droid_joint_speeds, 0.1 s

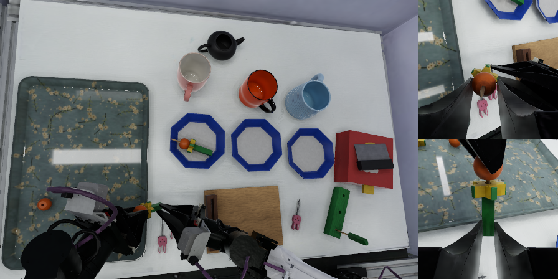R joints 64 120 52 62 -5 -17, 232 176 77, 36 93 -11, 91 -32 27, 13. L joints 6 49 34 -28 32 -16, 239 231 134, 67 -47 -58, -11 -83 55, 28. Camera 300 200 708, 15 -21 -97, -2 -98 21

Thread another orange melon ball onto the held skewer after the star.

[0.00, 0.00, 0.00, 0.00, 0.01, 0.00, 1.00, 0.00, 0.00, 0.00, -0.01, 0.00, 0.01, 0.80]
